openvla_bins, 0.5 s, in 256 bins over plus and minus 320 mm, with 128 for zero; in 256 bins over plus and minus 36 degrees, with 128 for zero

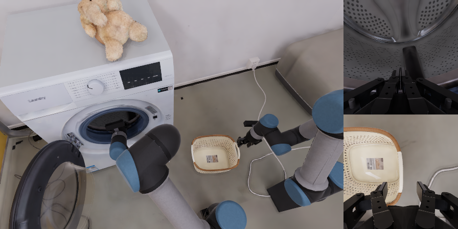R 432 183 1214, -14 53 83, 99 2 15, 51. L -293 45 1167, -17 -44 88, 96 -28 5, 1. Camera 1371, 0 -53 -85

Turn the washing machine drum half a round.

128 128 128 128 128 128 154 133 129 129 129 148 113 0
